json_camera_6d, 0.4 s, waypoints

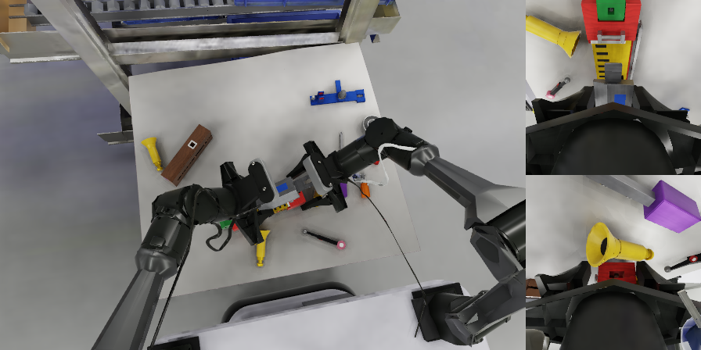R 83 34 749, -66 46 59, 40 88 -25, 63. L -2 52 678, 52 2 85, -37 -89 25, 44. Camera 750, 1 -27 -96
{"right": {"position": [0.083, 0.034, 0.749], "rotation": [0.641, -0.072, 0.764, 0.397, 0.883, -0.250], "gripper": 0.063}, "left": {"position": [-0.002, 0.052, 0.678], "rotation": [-0.764, 0.450, 0.461, -0.375, -0.893, 0.250], "gripper": 0.044}}

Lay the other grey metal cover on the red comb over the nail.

{"right": {"position": [0.085, 0.039, 0.746], "rotation": [0.650, -0.051, 0.758, 0.371, 0.892, -0.258], "gripper": 0.008}, "left": {"position": [-0.003, 0.052, 0.678], "rotation": [-0.765, 0.447, 0.464, -0.372, -0.894, 0.248], "gripper": 0.000}}
